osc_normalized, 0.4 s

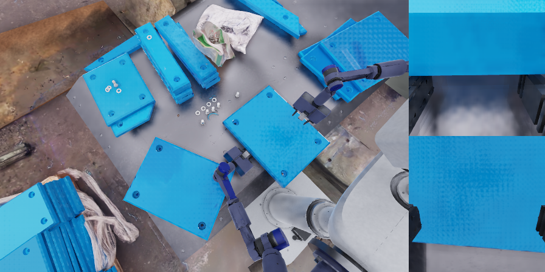R 250 -324 159, -5 17 -98, 100 5 -4, 67. L 300 -24 27, -7 -83 -55, -100 5 5, 51. Camera 326 287 1196, 18 -16 -97, -67 -74 -1

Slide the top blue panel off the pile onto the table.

[0.000, 0.000, 0.000, 0.000, 0.000, 0.000, -0.66, 0.004, 0.042, -0.057, -0.006, -0.001, 0.000, -0.26]
